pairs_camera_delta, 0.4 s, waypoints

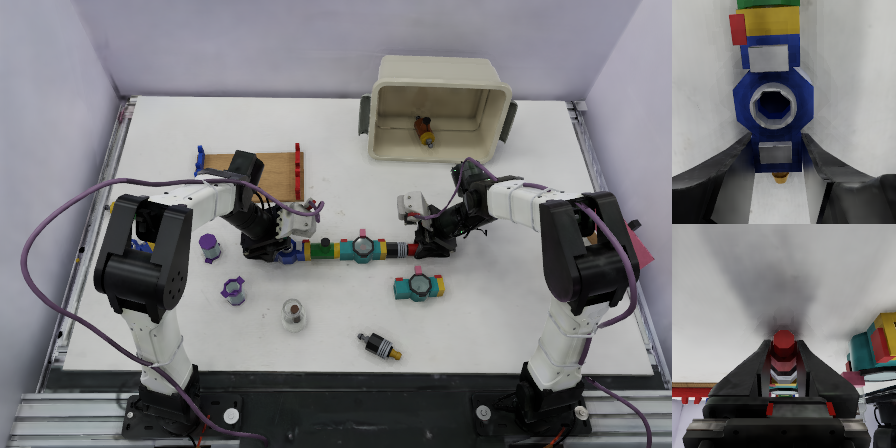R 170 51 1065, -71 37 60, 1 86 -52, 25. L -133 54 1058, 48 45 75, 3 85 -52, 30. Camera 954, 1 -52 -85

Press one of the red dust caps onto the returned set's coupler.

R: position x=+0 y=+0 z=+0 rotation rx=-0.2 ry=+0.0 rz=+0.0 grip=+20 | L: position x=+0 y=+0 z=+0 rotation rx=+0.1 ry=+0.1 rz=-0.1 grip=+20
